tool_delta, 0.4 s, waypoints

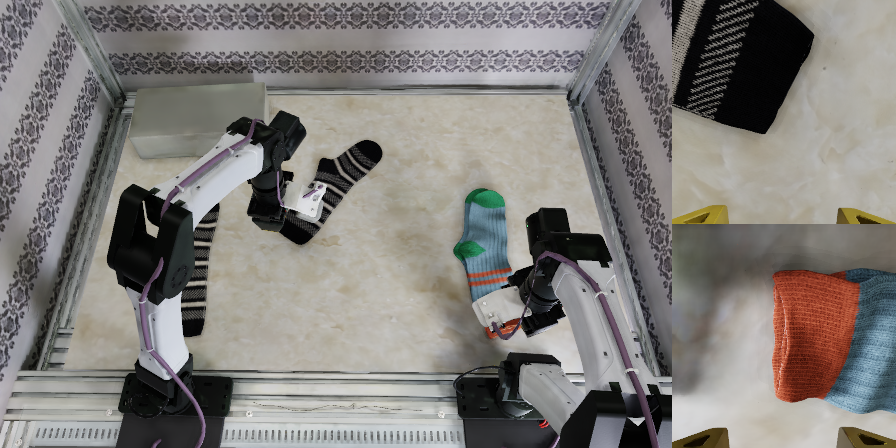R 313 864 301, 0 100 0, -33 0 95, 35. L -136 864 511, 0 100 4, -19 4 -98, 35. Camera 966, -2 87 49, 100 2 0

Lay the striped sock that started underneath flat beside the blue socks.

R500500500500500500501 L519487501495501549501
